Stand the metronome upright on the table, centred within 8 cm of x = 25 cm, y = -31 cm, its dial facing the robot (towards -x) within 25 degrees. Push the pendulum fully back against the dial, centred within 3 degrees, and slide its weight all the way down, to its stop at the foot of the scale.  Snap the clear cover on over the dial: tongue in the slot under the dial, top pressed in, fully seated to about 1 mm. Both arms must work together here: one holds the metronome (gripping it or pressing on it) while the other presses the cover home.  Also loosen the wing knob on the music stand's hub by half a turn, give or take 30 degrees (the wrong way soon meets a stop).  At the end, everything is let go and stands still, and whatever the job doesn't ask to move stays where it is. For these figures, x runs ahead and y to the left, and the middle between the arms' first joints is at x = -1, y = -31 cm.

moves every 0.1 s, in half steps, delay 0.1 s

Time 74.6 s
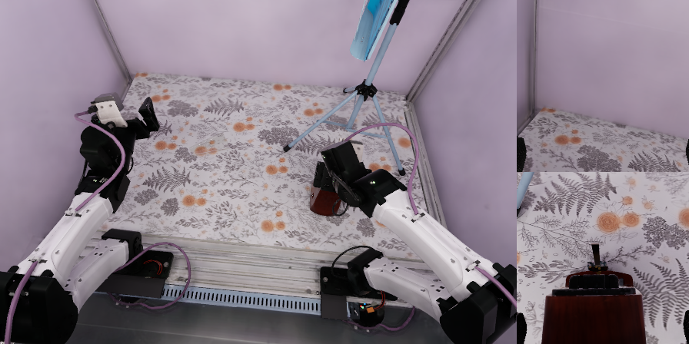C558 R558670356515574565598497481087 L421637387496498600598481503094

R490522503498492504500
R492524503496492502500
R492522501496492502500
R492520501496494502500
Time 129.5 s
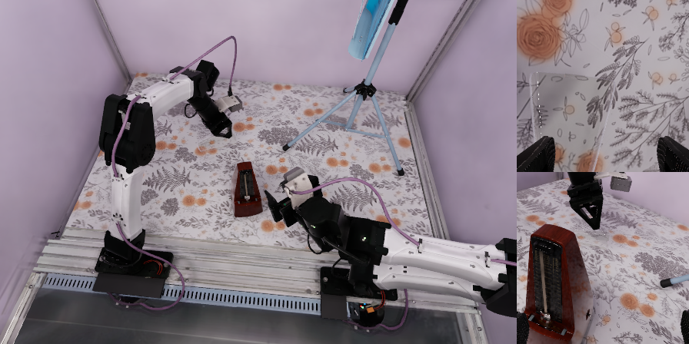C558 R517658341455531584585485551084 L475691409538592508550487414069

L474560524523518512511
L492554527517512507505
L502550526510504503500
L504554520
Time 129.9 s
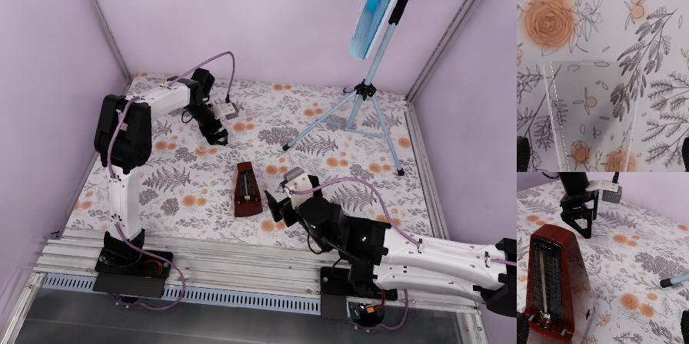C558 R517658341455531584585485551084 L471697411535592515542499409089

L503558508
L500564502494500504500
L500570498491500507500
L500572496491500507500
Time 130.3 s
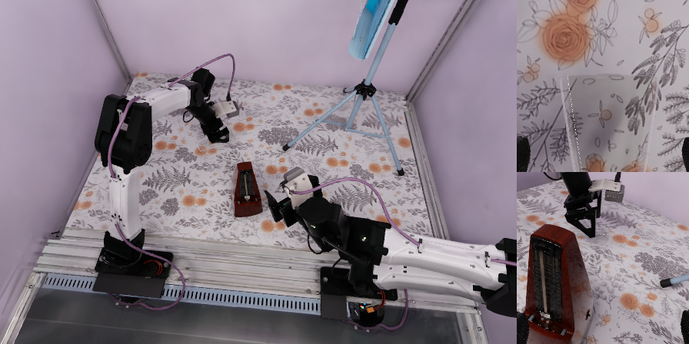C558 R517658341455531584585485551084 L472697414536591519542502409089

L500572496491498507500
L504568498492498505500
L504566496492500505500
L503562492490500505500
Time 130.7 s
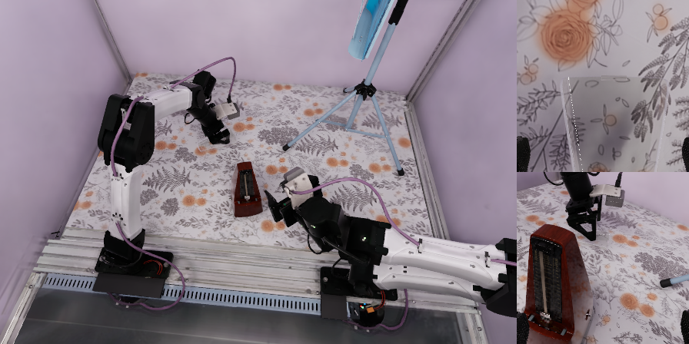C558 R517658341455531584585485551084 L472700415536591520542503409089

L501560488490500505500
L501554488490498505500
L501552488490498505500
L501550488490498505500
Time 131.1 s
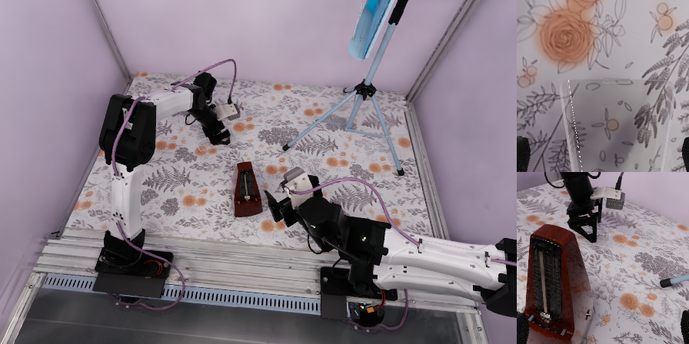C558 R517658341455531584585485551084 L473702415536591520542503409089

L499550488490500505500
L499546486490500505500
L497534490492498505500
L498514496
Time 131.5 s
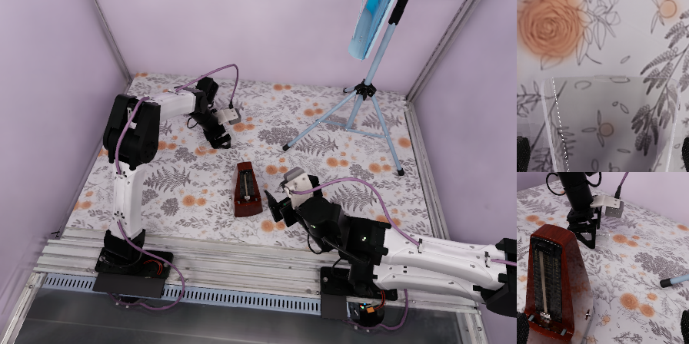C558 R517658341455531584585485551084 L473707414534593516542500409089

hold
L500492504
L500494502
L500494502
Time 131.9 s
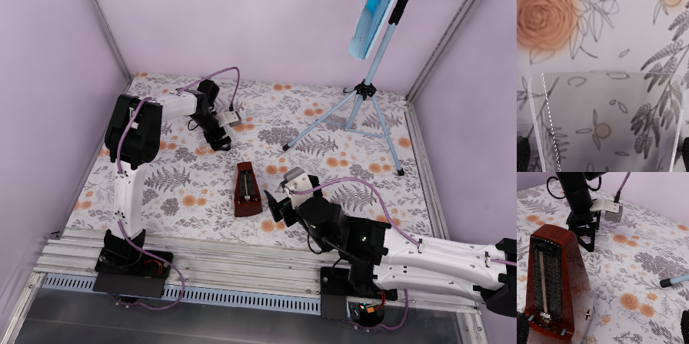C558 R517658341455531584585485551084 L473709413533593516542500409089

L500494502
L500494502
L500494502
L500494502
L500494502
L500494502
L500494502500500500492
L500494502500500500492
L500494502500500500484
